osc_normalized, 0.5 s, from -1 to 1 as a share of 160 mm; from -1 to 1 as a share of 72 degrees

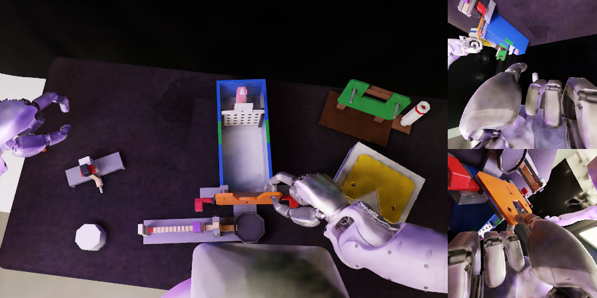R 349 -47 155, 1 75 -67, -100 -2 -4, 6, tips -51 -88 191, -45 -97 190, -28 -77 100, -9 -79 93, 10 -87 83. L 446 393 285, 34 -52 -79, 94 22 26, 26, tips -49 78 196, -47 112 196, -23 75 103, -3 77 97, 16 85 87. Camera 180 48 1045, 29 2 -96, 8 -100 0

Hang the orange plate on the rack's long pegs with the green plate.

[-0.066, -0.030, 0.230, 0.001, -0.012, 0.000, 1.00, 0.000, 0.000, 0.000, 0.000, 0.000, 0.000, 0.000, 0.000, 0.000, 0.000, 0.000, 0.000, 0.000, 0.000, 0.000, 0.000, 0.000, 0.000, 0.000, 0.000, 0.000, 0.39, 0.000, 0.000, 0.000, 0.000, 0.000, 0.000, 0.000, 0.000, 0.000, 0.000, 0.000, 0.000, 0.000, 0.000, 0.000]
